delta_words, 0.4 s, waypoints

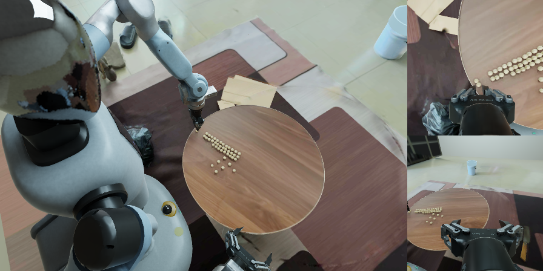R 159 886 170, 56 57 60, 73 1 -69, 104. L -32 1123 712, 0 100 0, 44 0 -90, 19. Camera 1152, 0 86 51, 100 0 0

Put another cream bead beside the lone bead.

L down 14 open 1
